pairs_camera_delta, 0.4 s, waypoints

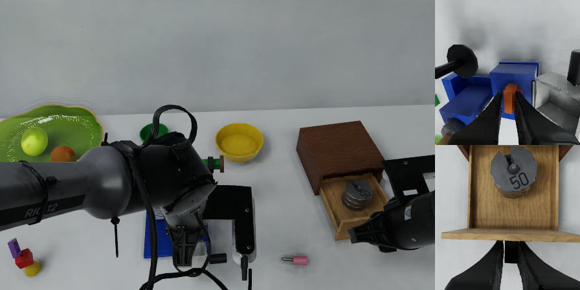R 250 138 560, -3 37 93, 99 -12 9, 14. L -43 121 557, -2 42 91, 1 91 -42, 13. Camera 540, -3 -69 -72

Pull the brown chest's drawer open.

R: position x=+2 y=+5 z=-5 rotation rx=-0.6 ry=+0.3 rz=-0.1 grip=-5 | L: position x=+1 y=-1 z=+0 rotation rx=+0.3 ry=-12.8 rz=-30.6 grip=-4
